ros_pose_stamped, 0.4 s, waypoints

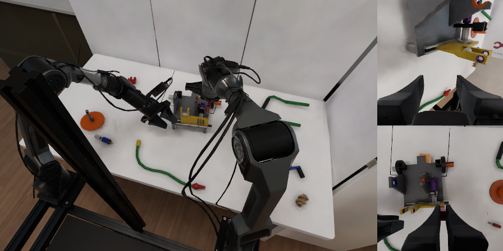R 375 -114 205, 40 6 -91, 7 -100 -3, 9. L 308 19 95, 3 -75 -66, 7 -66 75, 53. Camera -159 -195 799, 55 16 -82, 29 -96 0
right_pose: {position: {x: 0.3752, y: -0.1140, z: 0.2051}, orientation: {x: -0.978, y: -0.032, z: -0.206, w: 0.024}}
right_gripper: {position: 0.0093}
left_pose: {position: {x: 0.3077, y: 0.0193, z: 0.0948}, orientation: {x: 0.910, y: 0.039, z: -0.003, w: 0.413}}
left_gripper: {position: 0.0526}

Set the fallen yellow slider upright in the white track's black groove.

right_pose: {position: {x: 0.3999, y: -0.0853, z: 0.2089}, orientation: {x: -0.966, y: -0.061, z: -0.250, w: 0.020}}
right_gripper: {position: 0.0000}
left_pose: {position: {x: 0.3046, y: 0.0210, z: 0.0902}, orientation: {x: 0.910, y: 0.040, z: -0.011, w: 0.412}}
left_gripper: {position: 0.0515}
